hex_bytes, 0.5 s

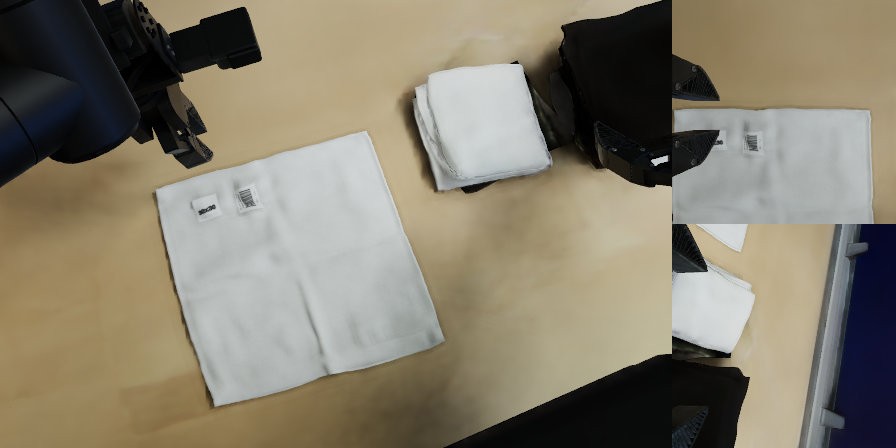R 310 631 323, -42 59 70, 85 -3 53, 108. L -164 725 309, 16 99 4, 30 0 -96, 29. Camera 856, 0 96 28, 100 0 0

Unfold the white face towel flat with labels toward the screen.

8008008008008008000006C48066097F991B810B91
